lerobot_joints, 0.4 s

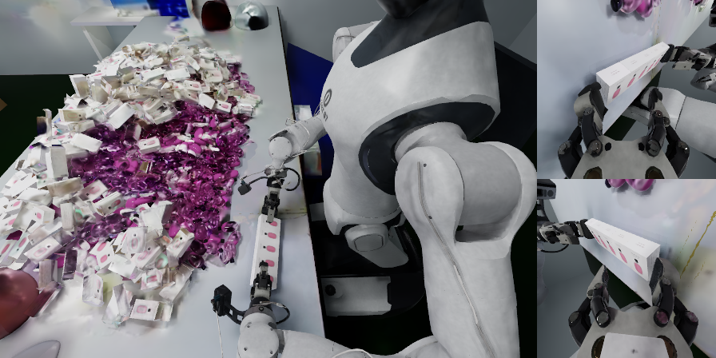R joints -90 -69 55 -111 -26 25 51, 255 55 67, 18 75 -64, 4 -65 -76, 73. L joints 85 -37 -71 -89 -10 -17 -70, 281 250 70, -3 -76 -65, -12 -64 76, 74. Camera 267 420 773, -1 -61 -79, -100 2 0
{"right_j1.pos": -90.5, "right_j2.pos": -69.4, "right_j3.pos": 54.8, "right_j4.pos": -111.4, "right_j5.pos": -25.6, "right_j6.pos": 25.1, "right_j7.pos": 51.0, "right_grip.pos": 61, "left_j1.pos": 85.4, "left_j2.pos": -37.3, "left_j3.pos": -70.8, "left_j4.pos": -89.0, "left_j5.pos": -10.1, "left_j6.pos": -16.9, "left_j7.pos": -70.5, "left_grip.pos": 61}

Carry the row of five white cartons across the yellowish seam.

{"right_j1.pos": -88.8, "right_j2.pos": -70.4, "right_j3.pos": 55.3, "right_j4.pos": -106.7, "right_j5.pos": -24.9, "right_j6.pos": 22.0, "right_j7.pos": 50.5, "right_grip.pos": 60, "left_j1.pos": 80.0, "left_j2.pos": -38.7, "left_j3.pos": -65.0, "left_j4.pos": -83.5, "left_j5.pos": -10.0, "left_j6.pos": -19.0, "left_j7.pos": -69.4, "left_grip.pos": 60}
